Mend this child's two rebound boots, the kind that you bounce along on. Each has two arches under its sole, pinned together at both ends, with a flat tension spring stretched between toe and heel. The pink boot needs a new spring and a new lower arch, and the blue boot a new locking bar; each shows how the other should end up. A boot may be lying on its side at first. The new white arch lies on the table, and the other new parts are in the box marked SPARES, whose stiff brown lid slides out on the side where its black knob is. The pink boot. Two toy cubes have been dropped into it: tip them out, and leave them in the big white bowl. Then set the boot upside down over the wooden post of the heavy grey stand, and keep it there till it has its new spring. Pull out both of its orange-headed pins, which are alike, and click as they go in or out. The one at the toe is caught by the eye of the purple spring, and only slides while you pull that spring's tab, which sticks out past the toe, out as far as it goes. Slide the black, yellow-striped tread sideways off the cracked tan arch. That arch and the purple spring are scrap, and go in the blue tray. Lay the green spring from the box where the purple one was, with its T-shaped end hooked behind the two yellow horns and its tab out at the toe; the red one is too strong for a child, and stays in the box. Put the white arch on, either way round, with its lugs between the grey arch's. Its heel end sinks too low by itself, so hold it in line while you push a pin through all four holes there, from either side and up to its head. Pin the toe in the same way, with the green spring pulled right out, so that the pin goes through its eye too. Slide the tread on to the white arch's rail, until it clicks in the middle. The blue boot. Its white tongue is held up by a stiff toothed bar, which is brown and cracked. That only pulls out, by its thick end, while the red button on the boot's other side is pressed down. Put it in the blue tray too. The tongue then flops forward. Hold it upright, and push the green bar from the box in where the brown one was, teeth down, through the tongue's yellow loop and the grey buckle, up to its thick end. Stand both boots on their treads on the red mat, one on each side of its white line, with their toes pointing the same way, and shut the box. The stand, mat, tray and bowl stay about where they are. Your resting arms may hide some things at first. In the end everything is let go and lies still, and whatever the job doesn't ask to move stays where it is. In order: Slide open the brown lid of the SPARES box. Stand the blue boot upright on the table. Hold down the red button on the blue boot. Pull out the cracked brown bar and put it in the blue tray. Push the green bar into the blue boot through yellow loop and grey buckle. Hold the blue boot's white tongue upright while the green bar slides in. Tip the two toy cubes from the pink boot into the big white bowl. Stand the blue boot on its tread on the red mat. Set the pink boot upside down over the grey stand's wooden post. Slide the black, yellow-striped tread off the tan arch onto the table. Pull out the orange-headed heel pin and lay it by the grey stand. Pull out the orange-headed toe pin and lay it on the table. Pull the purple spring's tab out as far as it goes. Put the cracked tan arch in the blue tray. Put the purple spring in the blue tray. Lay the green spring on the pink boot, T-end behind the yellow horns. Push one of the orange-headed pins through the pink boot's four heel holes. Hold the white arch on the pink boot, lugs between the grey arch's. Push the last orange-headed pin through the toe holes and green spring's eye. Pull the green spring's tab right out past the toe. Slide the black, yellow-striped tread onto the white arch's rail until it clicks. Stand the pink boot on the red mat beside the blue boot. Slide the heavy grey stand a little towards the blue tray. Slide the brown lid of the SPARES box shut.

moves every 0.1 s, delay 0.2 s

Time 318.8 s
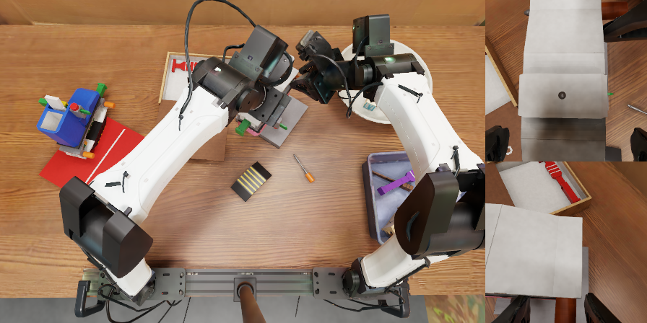C572 R538661354440569541554496584038 L517652337534582547581500442067

R536492482500505493500 L474506465505499495500
R540499476502509492500 L473512465506499495500
R542508474506512491500 L472511465507498494500
R534525468506514491514 L474508465508499494500
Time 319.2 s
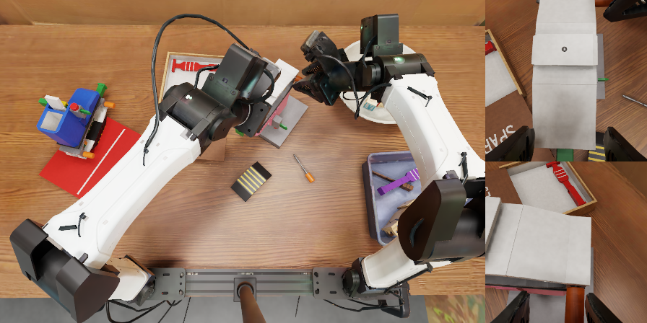C572 R540657350438567541552496585038 L510648328538576552581500442043

R527537465504515491514 L474509465508499494500
R527545464501517491507 L482514477506499495500
R530546466499520491500 L489519488503499497500
R531545468497521491500 L496523498
